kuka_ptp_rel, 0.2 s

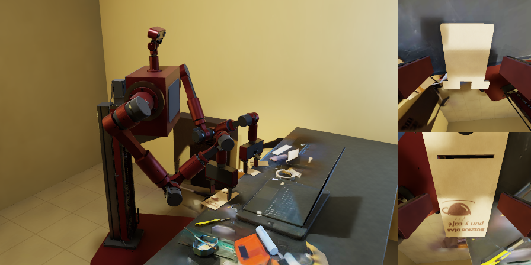R joints 122 -101 -107 -95 0 129 -38, 370 -147 26, 0 0 -100, 84 -54 0, 92. L joints -113 -111 125 -88 3 119 -4, 508 162 27, 0 0 -100, -57 -82 0, 92. Torso joints 545. Base. Camera 479 -1604 867, -14 93 -34, 99 14 0

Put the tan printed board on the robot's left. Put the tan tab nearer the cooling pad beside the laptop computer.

R: PTP_REL {A1 -0.20, A2 0.06, A3 -0.07, A4 0.11, A5 0.01, A6 -0.31, A7 0.00}
L: PTP_REL {A1 0.13, A2 0.06, A3 0.00, A4 0.15, A5 0.03, A6 -0.28, A7 0.00}
